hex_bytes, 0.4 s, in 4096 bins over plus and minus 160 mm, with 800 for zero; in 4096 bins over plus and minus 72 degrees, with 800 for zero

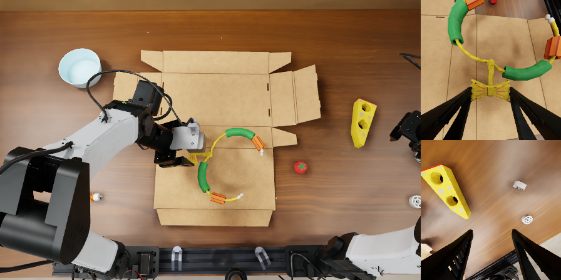R 471 667 198, 10 100 0, 75 -7 -66, 64. L -51 724 197, 60 79 -9, -7 -7 -100, 61. Camera 788, 0 95 30, 100 0 0

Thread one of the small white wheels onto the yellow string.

9A89F48D581481491F4F7800800800800800800766
